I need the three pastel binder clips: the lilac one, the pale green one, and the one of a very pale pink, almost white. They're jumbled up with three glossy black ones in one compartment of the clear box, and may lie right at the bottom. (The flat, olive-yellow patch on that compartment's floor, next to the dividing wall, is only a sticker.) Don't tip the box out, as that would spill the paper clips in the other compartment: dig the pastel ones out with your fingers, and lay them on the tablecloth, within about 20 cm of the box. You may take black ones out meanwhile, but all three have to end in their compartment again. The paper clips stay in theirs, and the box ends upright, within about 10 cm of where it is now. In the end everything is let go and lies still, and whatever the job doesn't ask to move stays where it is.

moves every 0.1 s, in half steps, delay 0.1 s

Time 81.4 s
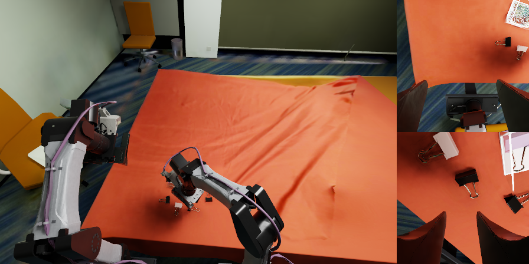C545 R492687330483598505561507579038 L424630345503589546600499495087

R499422541518560509500
R500430551518560509500
R503436556518560509500
R505446558517560507500
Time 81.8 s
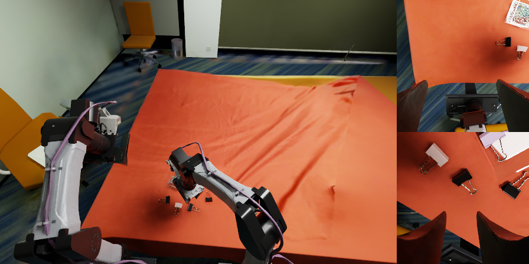C545 R491679334484598515582505557038 L424630345503589546600499495087

R506456560515560506500
R506468562515560504500
R508480563512560502500
R508488563512560500500
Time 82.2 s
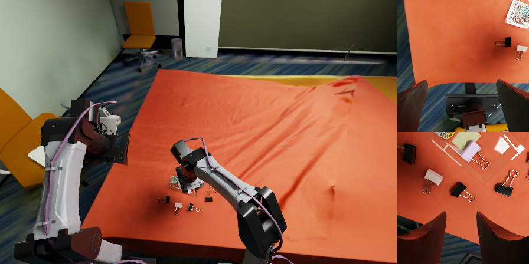C545 R491675341487596525594504533038 L424630345503589546600499495087

R509488565514560500500
R507488568514560500500
R507490568516560499500
R508502563516560499500
